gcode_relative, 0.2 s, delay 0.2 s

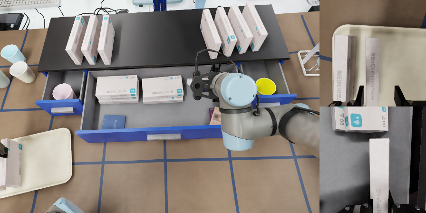R 583 -192 124, 57 0 -82, 82 0 57, 20. L 325 562 129, 0 0 -100, 26 -97 0, 44. Camera 177 -20 808, 41 4 -91, -2 -100 -5

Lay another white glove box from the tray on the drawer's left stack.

T1 G91 G1 X-0.2 Y0.0 Z-1.9 A0.0 B0.0 C0.0 S9.1
T2 G91 G1 X-0.5 Y1.8 Z-0.6 A0.0 B0.0 C-0.1 S44.0
